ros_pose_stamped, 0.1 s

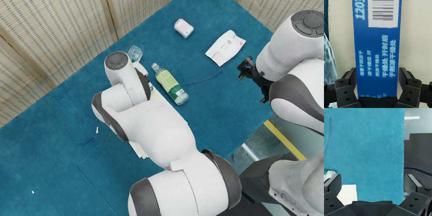R 326 -254 304, -1 0 -100, -100 2 1, 85. L 636 21 36, 0 0 -100, -100 -3 0, 58. Camera 277 148 1040, 23 -19 -95, -64 -77 0
right_pose: {position: {x: 0.3261, y: -0.2535, z: 0.3042}, orientation: {x: 0.701, y: -0.713, z: -0.002, w: 0.002}}
right_gripper: {position: 0.0850}
left_pose: {position: {x: 0.6360, y: 0.0210, z: 0.0360}, orientation: {x: 0.716, y: -0.698, z: -0.001, w: 0.001}}
left_gripper: {position: 0.0580}

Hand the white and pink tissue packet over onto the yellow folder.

right_gripper: {position: 0.0815}
left_pose: {position: {x: 0.6361, y: 0.0213, z: 0.0360}, orientation: {x: 0.717, y: -0.697, z: -0.002, w: 0.001}}
left_gripper: {position: 0.0578}
